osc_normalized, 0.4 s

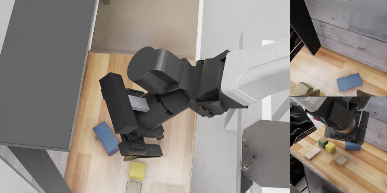R 383 4 64, 70 31 -65, 41 -91 -1, 73. Camera 318 249 831, 4 -40 -92, -99 -11 0

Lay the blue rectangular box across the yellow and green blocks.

[0.034, -0.046, -0.021, -0.016, 0.015, 0.139, -1.00]
